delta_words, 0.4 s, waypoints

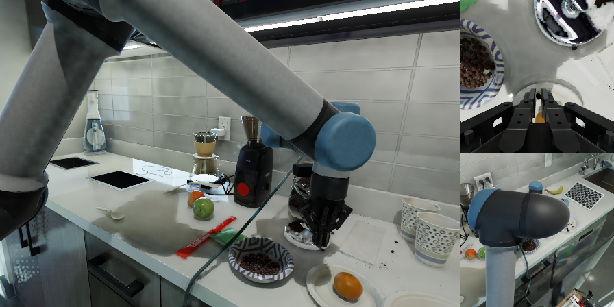R 221 289 463, -1 100 0, 97 1 24, 7. Camera 378, 1 21 98, 100 -4 0

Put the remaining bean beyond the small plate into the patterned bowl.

R left 115 down 29 near 7 tipaway 0 close 7
